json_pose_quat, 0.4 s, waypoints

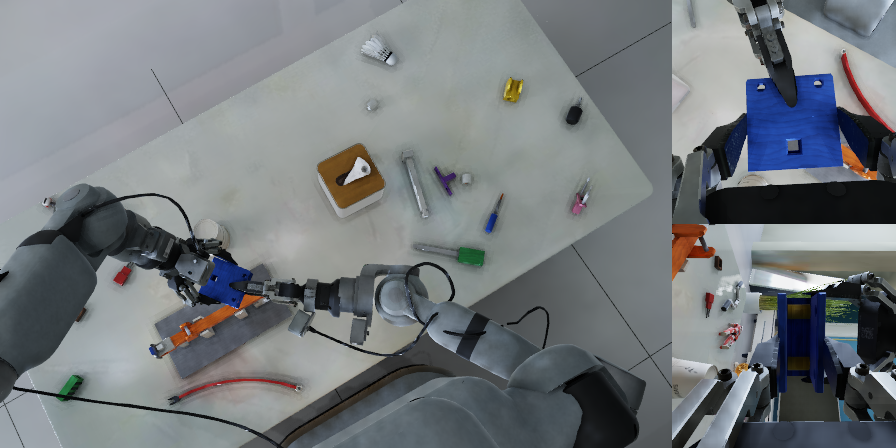R 377 76 226, 57 82 -4, 0 5 100, 33. L 392 90 235, -38 -36 -85, -65 76 -3, 70. Camera 143 0 1365, 21 -12 -97, -48 -88 0
{"right": {"position": [0.377, 0.076, 0.226], "rotation": [0.216, 0.209, 0.690, 0.658], "gripper": 0.033}, "left": {"position": [0.392, 0.090, 0.235], "rotation": [0.252, 0.328, -0.904, 0.109], "gripper": 0.070}}

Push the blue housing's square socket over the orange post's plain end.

{"right": {"rotation": [0.213, 0.207, 0.688, 0.663], "gripper": 0.000}, "left": {"position": [0.392, 0.089, 0.235], "rotation": [0.252, 0.329, -0.904, 0.108], "gripper": 0.081}}
